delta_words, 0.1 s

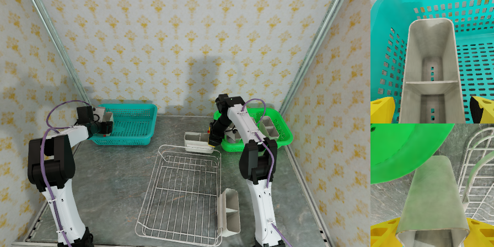R 120 692 566, -35 94 4, -12 -1 -99, 51. L -440 710 679, -7 64 76, 99 12 -1, 68. Camera 810, 0 72 70, 100 0 0

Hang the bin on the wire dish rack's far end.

R left 2 up 12 near 6 tipaway 1 ccw 1 close 40 L left 1 down 3 away 3 tipaway 0 open 1
